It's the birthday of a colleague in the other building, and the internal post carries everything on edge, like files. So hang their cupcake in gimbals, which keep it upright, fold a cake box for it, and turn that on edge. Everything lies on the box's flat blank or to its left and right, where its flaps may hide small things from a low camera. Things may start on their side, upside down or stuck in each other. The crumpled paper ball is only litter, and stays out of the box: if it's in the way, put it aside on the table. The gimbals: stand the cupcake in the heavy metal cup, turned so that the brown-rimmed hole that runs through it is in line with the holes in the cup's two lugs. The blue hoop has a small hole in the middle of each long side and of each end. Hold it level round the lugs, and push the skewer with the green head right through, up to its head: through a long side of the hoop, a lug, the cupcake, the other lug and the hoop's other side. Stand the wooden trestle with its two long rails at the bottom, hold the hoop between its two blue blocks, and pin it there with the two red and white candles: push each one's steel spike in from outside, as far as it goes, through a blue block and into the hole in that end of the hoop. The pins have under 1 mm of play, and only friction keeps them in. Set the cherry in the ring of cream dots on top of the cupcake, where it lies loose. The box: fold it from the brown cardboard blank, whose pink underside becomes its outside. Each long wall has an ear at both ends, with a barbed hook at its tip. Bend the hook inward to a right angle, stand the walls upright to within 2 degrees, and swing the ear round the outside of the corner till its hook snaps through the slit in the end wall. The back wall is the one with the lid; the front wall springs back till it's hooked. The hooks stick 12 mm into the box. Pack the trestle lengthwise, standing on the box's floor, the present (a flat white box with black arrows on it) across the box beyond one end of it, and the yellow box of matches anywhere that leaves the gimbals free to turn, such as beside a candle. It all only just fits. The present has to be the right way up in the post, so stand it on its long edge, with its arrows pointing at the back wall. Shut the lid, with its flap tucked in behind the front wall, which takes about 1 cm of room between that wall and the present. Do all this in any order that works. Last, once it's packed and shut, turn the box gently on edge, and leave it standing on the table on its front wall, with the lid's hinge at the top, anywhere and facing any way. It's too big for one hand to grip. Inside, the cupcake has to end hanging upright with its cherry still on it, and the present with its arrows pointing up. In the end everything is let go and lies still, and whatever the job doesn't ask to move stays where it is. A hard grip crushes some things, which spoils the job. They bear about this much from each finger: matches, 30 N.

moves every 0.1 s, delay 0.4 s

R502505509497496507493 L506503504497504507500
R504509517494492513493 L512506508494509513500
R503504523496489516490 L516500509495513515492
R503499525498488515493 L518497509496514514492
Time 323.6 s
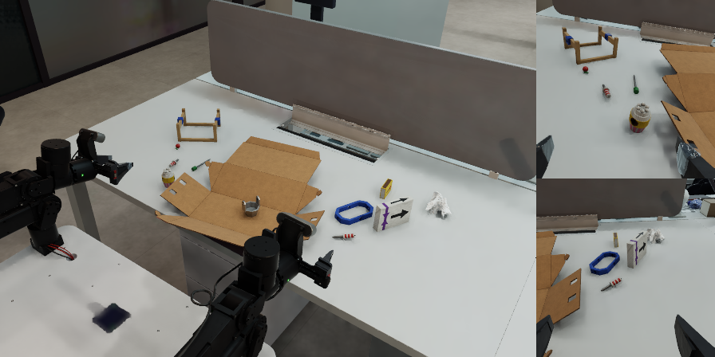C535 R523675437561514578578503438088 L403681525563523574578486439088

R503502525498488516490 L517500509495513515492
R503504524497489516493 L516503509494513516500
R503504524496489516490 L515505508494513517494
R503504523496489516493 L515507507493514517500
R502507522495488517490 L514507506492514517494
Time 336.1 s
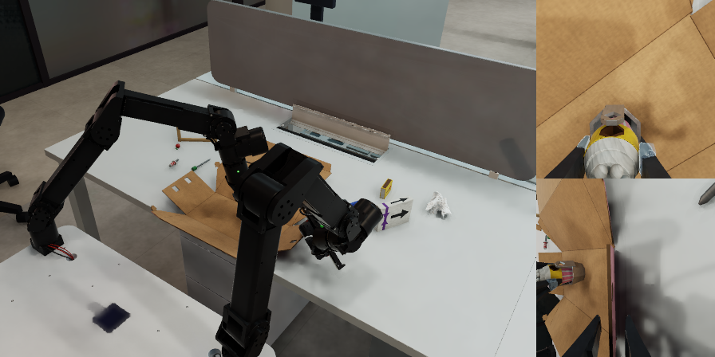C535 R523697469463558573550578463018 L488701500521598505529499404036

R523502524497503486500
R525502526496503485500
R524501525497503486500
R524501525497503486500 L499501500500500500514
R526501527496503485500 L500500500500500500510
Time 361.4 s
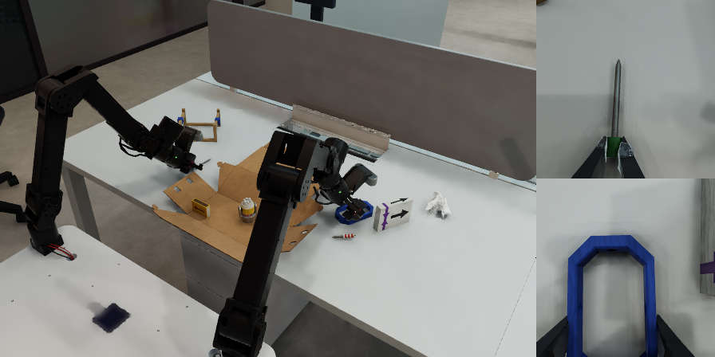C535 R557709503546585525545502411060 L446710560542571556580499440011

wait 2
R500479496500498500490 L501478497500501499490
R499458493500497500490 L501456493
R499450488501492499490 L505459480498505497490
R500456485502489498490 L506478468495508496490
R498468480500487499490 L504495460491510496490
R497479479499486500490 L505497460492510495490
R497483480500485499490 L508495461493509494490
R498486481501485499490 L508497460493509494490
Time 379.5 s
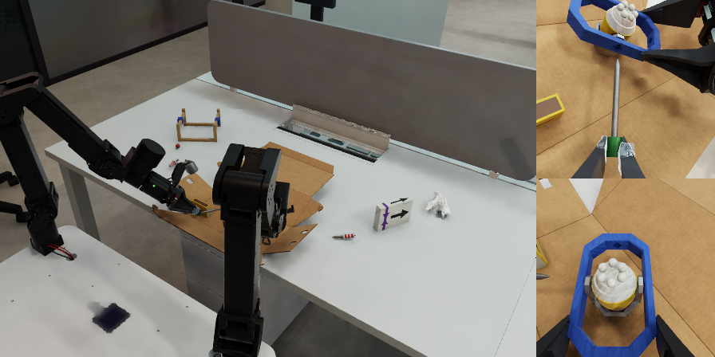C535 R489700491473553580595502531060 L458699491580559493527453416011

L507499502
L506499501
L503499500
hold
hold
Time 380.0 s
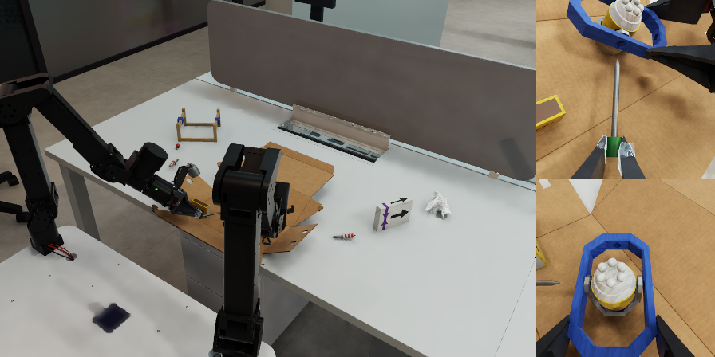C535 R490700491473553581595502531060 L459701491580559493527453416011

hold
L504500499500502500490
L506500499
L504501500
hold
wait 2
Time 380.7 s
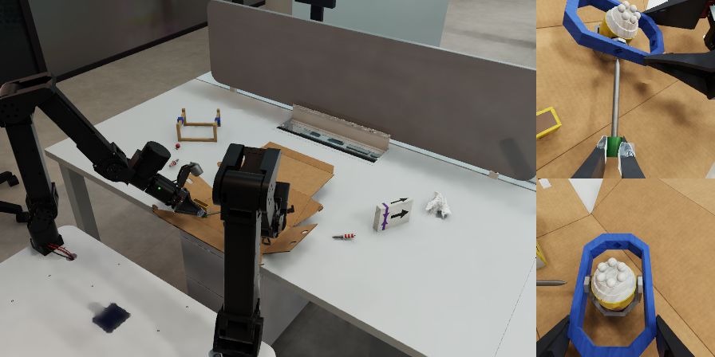C535 R490700491473553581595502531060 L461700491580559492526453416011

hold
L501502500
L502502501
L502501501
hold
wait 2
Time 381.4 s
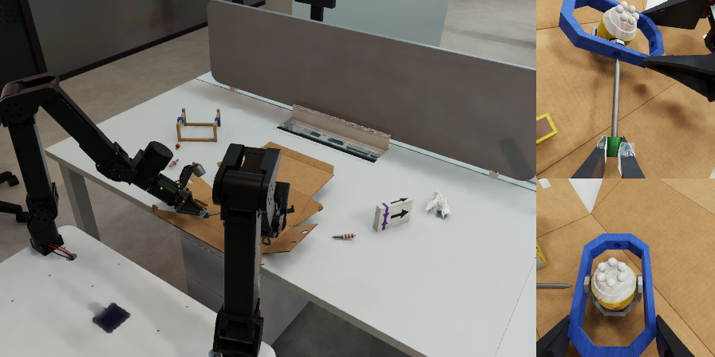C535 R490700491473553581595502531060 L462701491580559491526453416011

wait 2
L502498501
L504498502
L506499502
L506501502
L506501502
L506501502
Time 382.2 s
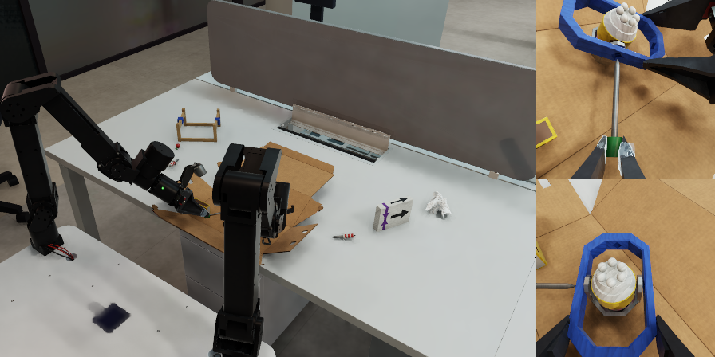C535 R490700491473553581595502531060 L463701492580559491526453416011

L506500502
L503500501
hold
hold
hold
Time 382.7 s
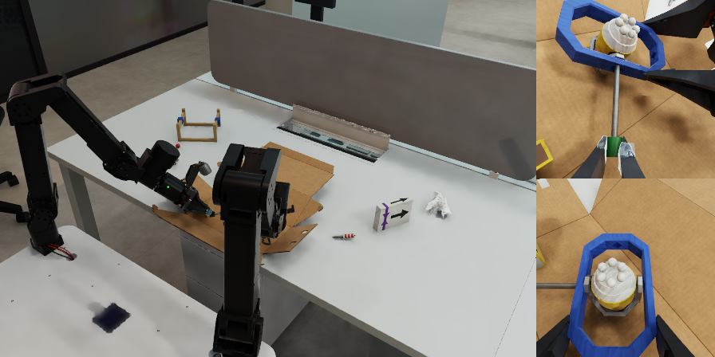C535 R490700491474553581595501530060 L466701493580559491526453416011

L504500501
L508500503
L510500503500500499490
L510500503
L510499504
L510498504
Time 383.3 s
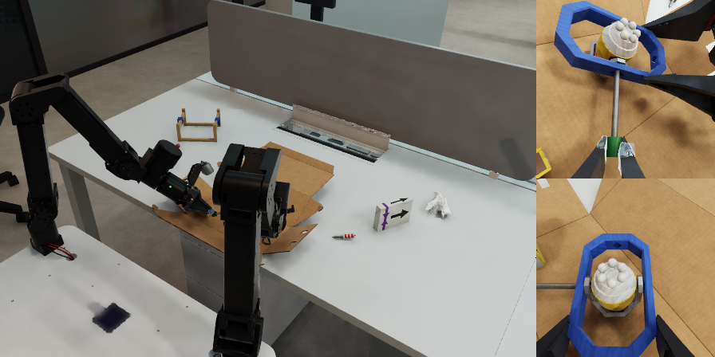C535 R490700491474553581595501530060 L468701493580559491526453416011

L510499503
L510499503
L510499503
L510499503
L509499503
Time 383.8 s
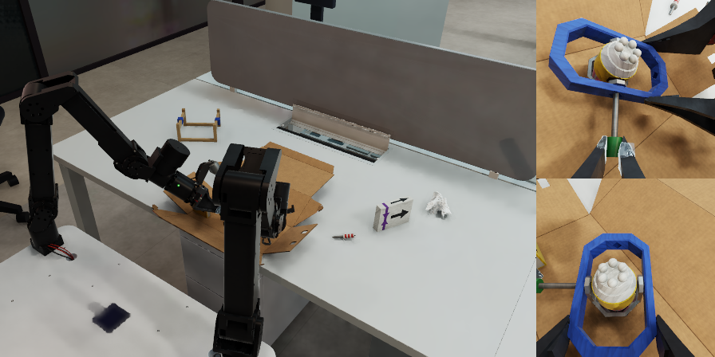C535 R490700491474553581595501530060 L472701495581559491525452416011

L508499503501500499490
L507500502
L507499503
L508498503
L507499503
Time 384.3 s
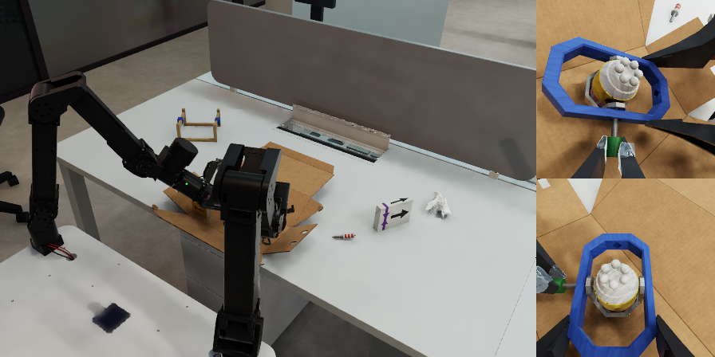C535 R490700491473553581595501530060 L477701496581559491525452416011

L505499502
L502499501
hold
hold
hold
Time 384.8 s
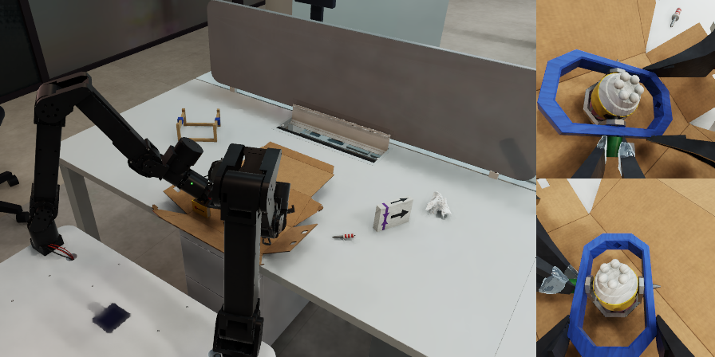C535 R490700491474553581595501530060 L480701497581558491525453415011

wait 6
R499500500500500500514 L501499500500500500514
R500500500500500500510 L501499500500500500512
R500500500500500500506 L500499500500500500508
R502500500 L498501499
R502500501 L498501499
R502500501 L498501499
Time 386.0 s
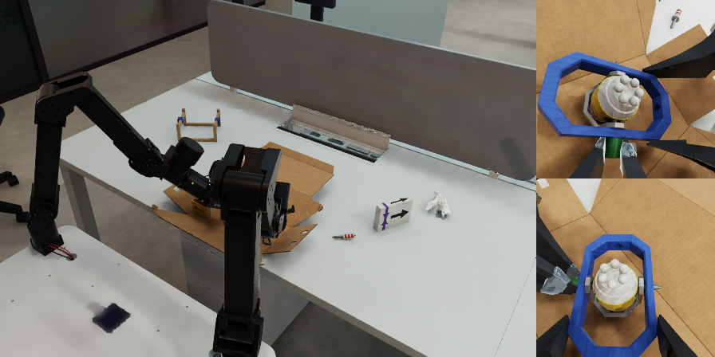C535 R490700491474553581595501530063 L480701497581558491525453415013

R502500500
hold
L490489500
L480478501
L476471502
L475476509499498501500
L474481514500496503500
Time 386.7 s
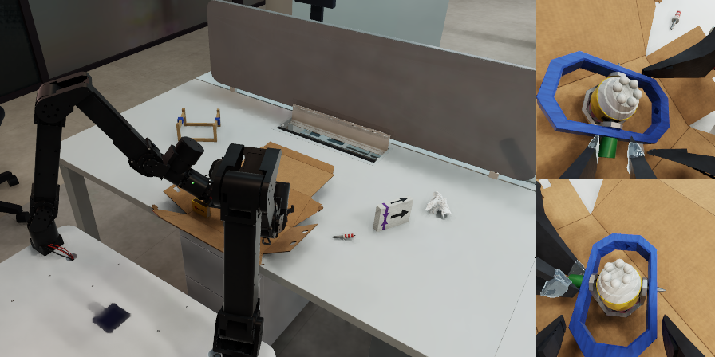C535 R490700491473553581595502531070 L480700497581558492525453415022

L475485515500496504500
R500500501495500498500 L480494523500494505500
R500499501491500497500 L483502531500491506500
R499500500488500496500 L485504535501489506500
R499503498491500497500 L492502524501493504500
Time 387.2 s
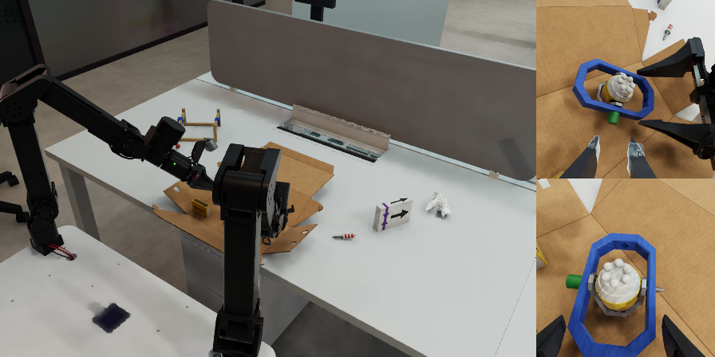C535 R490700491473553581595501530070 L469687502581558495528454416022

R499504497491500497500 L492502524501493503500
R500502498489500497500 L490503529501492504500
R499500500488500496500 L487504538502489506500
R499502498491500498500 L492503525501492504500
R499504496491500498500 L491504524501492504505
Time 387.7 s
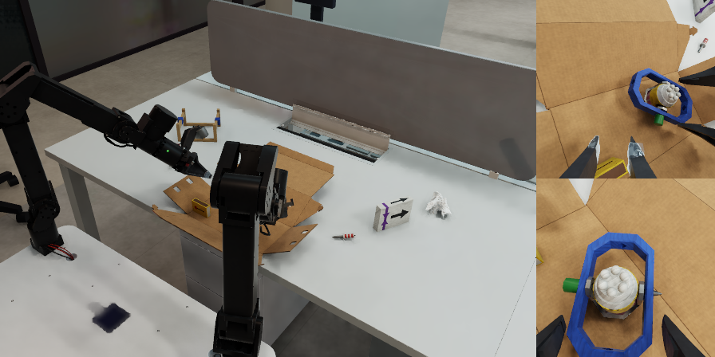C535 R490699492476563574595501530070 L463686514577563506541457420022

R499504497488500497500 L489505529501491505505
R499503499487500496500 L486504538502488506500
R499505497491500497500 L491503525501492504500
R500506495490500497500 L491504524500493504500
R500504498488500497500 L489504529500491504500
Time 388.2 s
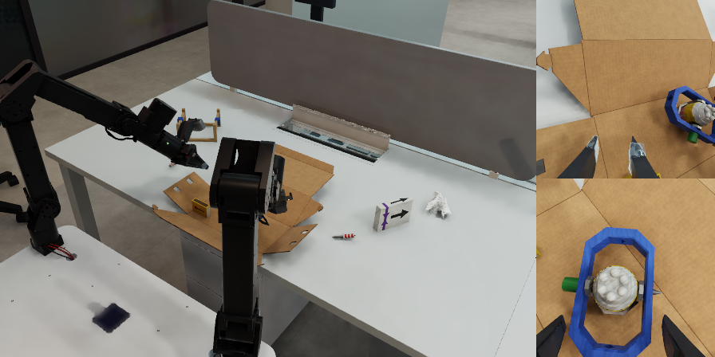C535 R490698493479573565596501529070 L459687525573567516552461424024

R499502499487500497500 L485504538502488505500
R499504496490500498500 L490504524501492504500
R499504495490500498500 L491504524501492504500
R499503497488500497500 L490504529500491504500
R499502498487500496500 L485503538501488505500
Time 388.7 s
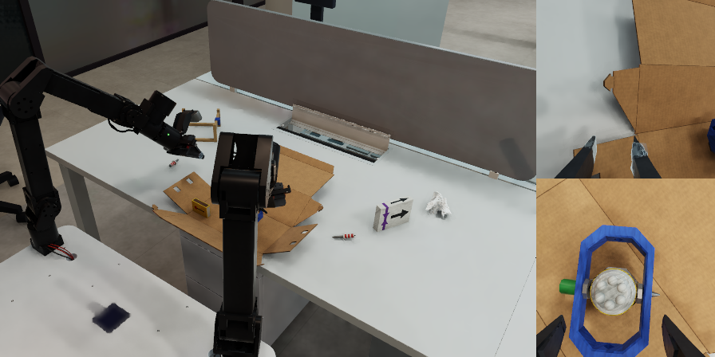C535 R490698494484584552596501529070 L453688542564571529567467433027

R499504495490500497500 L489503525501492504500
R500505494494500499500 L490504523501492504505
R500504496 L490504528500491504505
R500503498 L485504537501488505500
R500503499 L482504540501486506500
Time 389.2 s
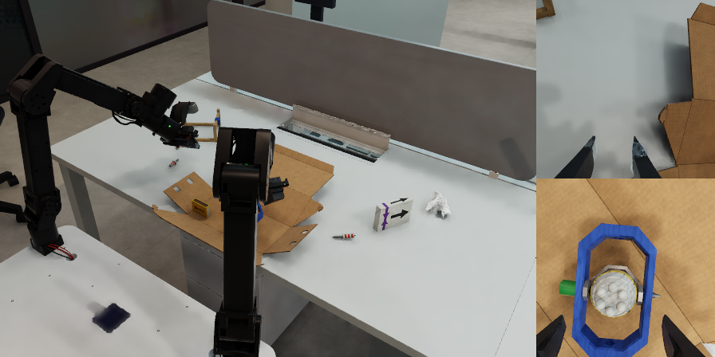C535 R490697494488591540596500529070 L449689555556573539577472442027

R500503499 L484504538501487506500
R500502499 L484504537501487506500
L484504536501487505500
L483505537501487505500
L483505537501487505500
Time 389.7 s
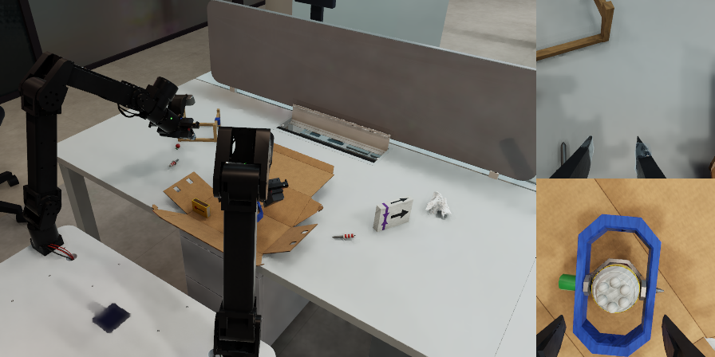C535 R489698493488593536596501529070 L443690571543576549587480455031

L483504537501487506505
L483503536501487506505
L483504533501488505500
L487504522500491504500
L489504518500492503500
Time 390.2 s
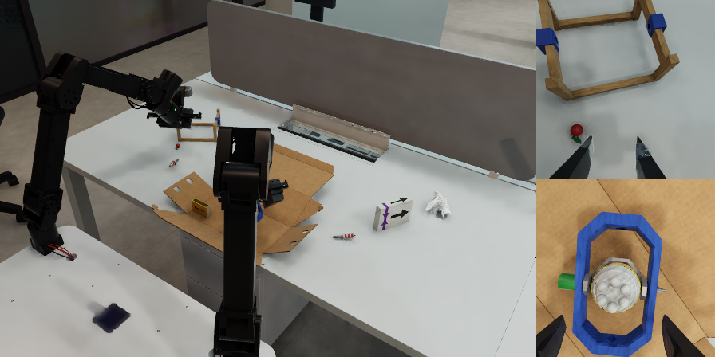C535 R489698493488593535596501529070 L437691589527577558595488471032

L492502517500493503500
L491503517500493503500
L491503514500494503500
L491503511500494502500
L492502509500495502500
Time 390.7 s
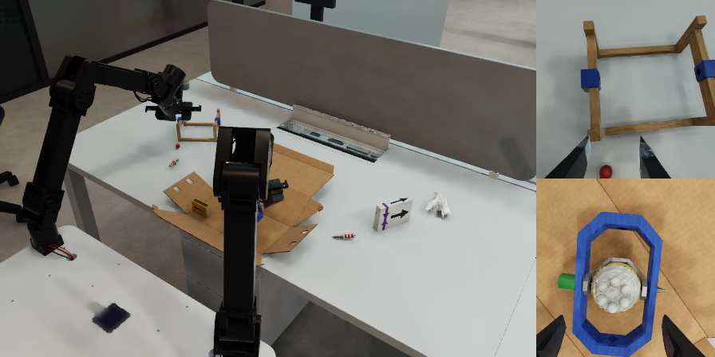C535 R489698493488593535596501529070 L432691601515577562598494484036

L493502509500496502500
L494502508500496502500
L495503508500496502500
L494502508500496502500
L494502505500496501500
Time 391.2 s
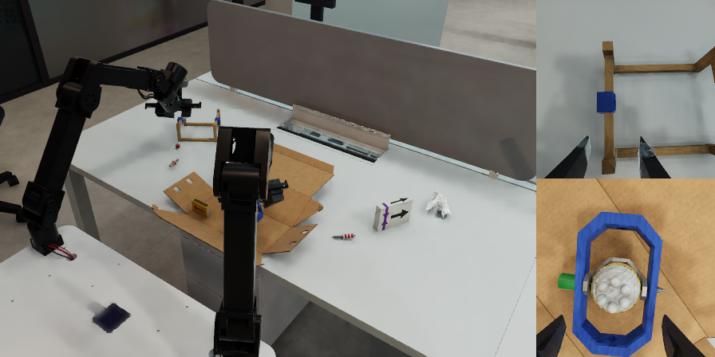C535 R489698493488593535596501529070 L429692607509577564599497491036

L495502502
L496502501
L497502501
L497502501
L497502501
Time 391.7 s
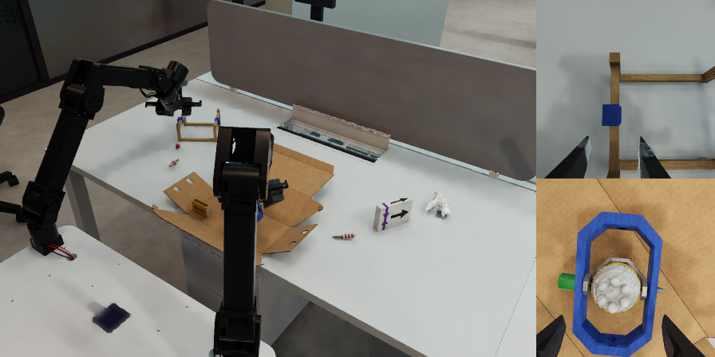C535 R489698493488593535596501529070 L428692610506576564600498494036

L498501500
hold
hold
hold
hold
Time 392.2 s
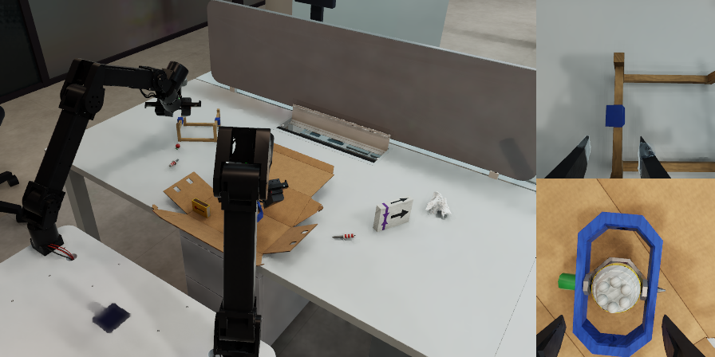C535 R489698493488593535596501529070 L428692611504576564600498495036

R500502501500501500500 L500508506
R499504502500503500500 L500513510
R500504502501503500500 L500515511500501501500
R501504502501503500500 L502510509
R501503501500503499500 L502506509
R501502502500503499500 L502504507
R501504502500503499500 L502504506
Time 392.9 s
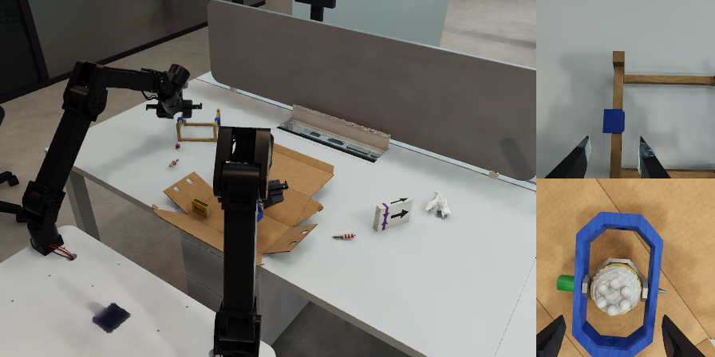C535 R489699493488593535596502527070 L428696612503577564600499496036

R502504502501504499500 L503504505
R502505503501505499500 L503504505
R501505502501505499500 L503505506
R501504502500503499500 L503503505
R502503501 L502501503
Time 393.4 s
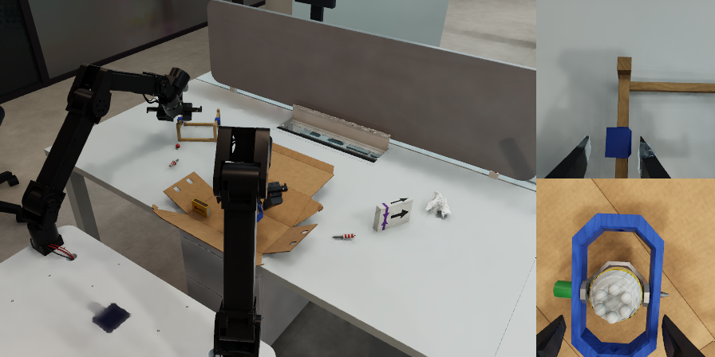C535 R489700493489593535597502525070 L427699616502577564600500497036

R502501501 L503499501
R502499501501501499480 L503499501
R502499501501501499480 L503499501
R502500501501501499489 L503499501
R502500501501501499490 L502499501
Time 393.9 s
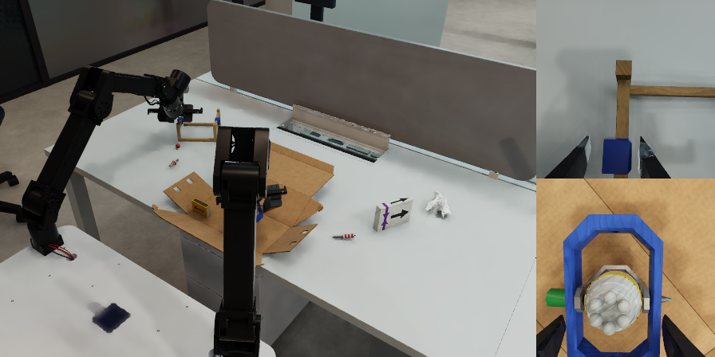C535 R489702494490593536598502521070 L427701617502577564600500497036

R502499500501501499490
R501500500500501500490
L500500500501500500472
L500500500501500500472
L500500499500500500485
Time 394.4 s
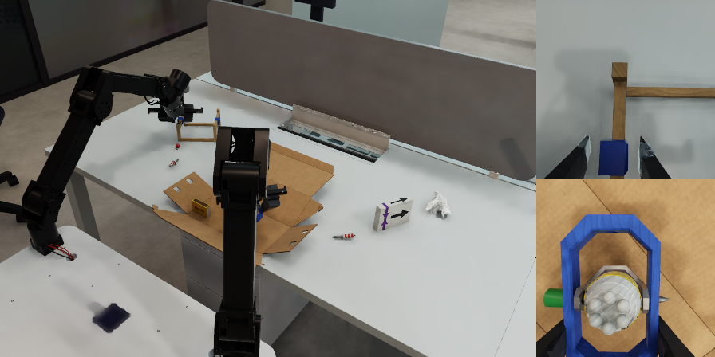C535 R489702494491593536598502520060 L427701618503577564600499496036

L499499499500500500492
L499500499500500500492
L499500499500500500492
hold
hold
